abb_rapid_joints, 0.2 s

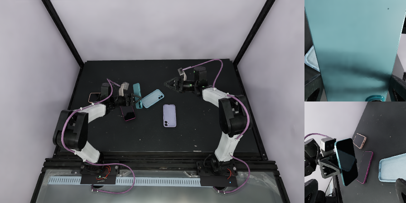R joints 13 107 65 12 -62 35, 411 -64 177, 21 95 -24, 42 -31 -85, 93. L joints -9 93 44 10 49 -22, 358 121 121, 39 -82 -42, -40 -56 73, 71. Camera -156 -1 940, 52 3 -86, 1 -100 -3
T_ROB_R: MoveAbsJ [12.6,107.1,65.1,12.2,-62.0,34.7], vmax, fine, tool0;
T_ROB_R: g_MoveTo 93.1;
T_ROB_L: MoveAbsJ [-9.1,92.8,43.7,10.0,48.6,-21.9], vmax, fine, tool0;
T_ROB_L: g_MoveTo 71.4;

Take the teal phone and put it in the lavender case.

T_ROB_R: MoveAbsJ [11.1,111.8,68.1,27.6,-71.8,36.1], vmax, fine, tool0;
T_ROB_R: g_MoveTo 93.4;
T_ROB_L: MoveAbsJ [-11.2,99.6,49.3,25.9,58.6,-27.0], vmax, fine, tool0;
T_ROB_L: g_MoveTo 30.2;
